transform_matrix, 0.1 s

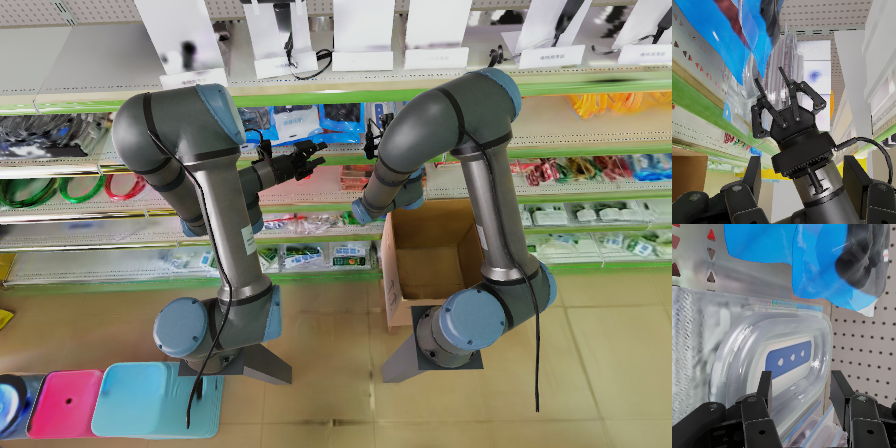R 687 -191 54, 88 13 -46, 45 6 89, 42. L 517 10 129, 51 -85 -15, 7 -13 99, 58. Camera -154 -33 953, 46 1 -89, -2 -100 -2
right matrix: -0.141 0.452 0.881 0.687 0.990 0.063 0.126 -0.191 0.002 0.890 -0.456 0.054; gripper: 0.042
left matrix: 0.857 0.073 0.510 0.517 0.515 -0.134 -0.846 0.010 0.007 0.988 -0.152 0.129; gripper: 0.058

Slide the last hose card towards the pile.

right matrix: -0.142 0.460 0.876 0.676 0.990 0.067 0.125 -0.191 -0.001 0.885 -0.465 0.051; gripper: 0.043
left matrix: 0.858 0.073 0.509 0.517 0.514 -0.134 -0.847 0.010 0.006 0.988 -0.152 0.129; gripper: 0.057
